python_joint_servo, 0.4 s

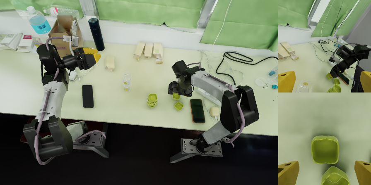R joints 26 93 61 -51 5 30, 280 -187 62, 16 -2 -99, -7 -100 1, 69. L joints 18 63 45 18 78 -32, 297 233 334, 49 -87 0, -74 -42 52, 79. Camera -161 25 852, 48 1 -88, 7 -100 2
right.servo_j([0.456, 1.622, 1.070, -0.886, 0.094, 0.525])
right.gripper.move(0.069)
left.servo_j([0.308, 1.094, 0.794, 0.317, 1.365, -0.564])
left.gripper.move(0.079)

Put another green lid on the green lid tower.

right.servo_j([0.444, 1.682, 1.017, -0.781, 0.088, 0.513])
left.gripper.move(0.078)
